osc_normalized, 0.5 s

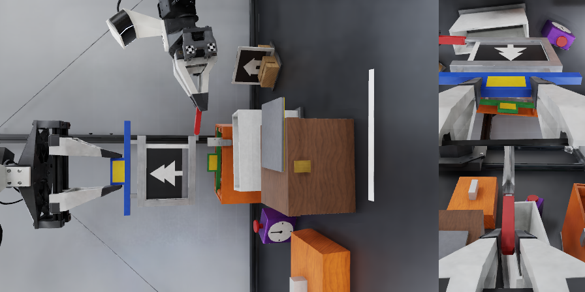R 172 -55 168, 2 98 -17, 100 -2 4, 10. L 166 51 305, 1 0 -100, 1 100 0, 40. Camera -297 11 227, 98 1 -17, -17 0 -98

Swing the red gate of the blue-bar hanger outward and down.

[-0.001, 0.004, 0.001, 0.000, 0.000, 0.000, 0.91, 0.000, 0.000, 0.000, 0.000, 0.000, 0.000, 1.00]
